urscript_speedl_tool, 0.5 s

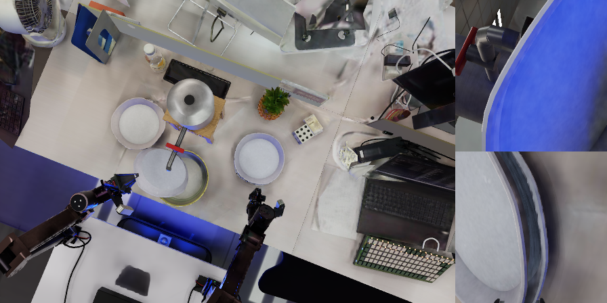R 111 1443 -58, 7 73 69, -10 69 -72, 14. L -302 1269 -1, 89 -15 43, 25 95 -17, 3. Camera 1514, 0 100 7, 100 0 0

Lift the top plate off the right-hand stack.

speedl(in_tool([-0.002, -0.004, 0.057, 0.00, 0.00, 0.00]), a=5) # right
rq_move(218) # right
speedl(in_tool([-0.125, -0.040, -0.110, -0.14, -0.40, -1.93]), a=5) # left
rq_move(255) # left
